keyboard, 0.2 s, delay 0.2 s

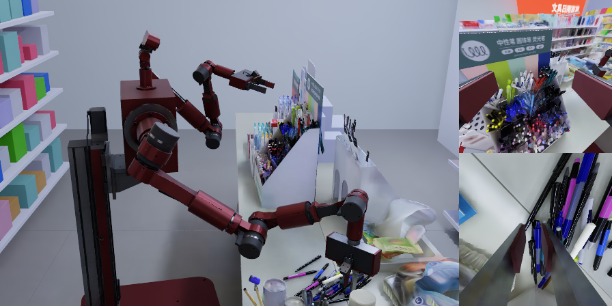R 367 908 1312, -1 100 -1, -74 0 67, 19. L 162 479 2125, 89 24 -40, -41 0 -91, 92. Base. Camera 958, 0 34 94, 100 0 0

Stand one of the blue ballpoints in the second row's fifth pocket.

R> d1 f1 w1
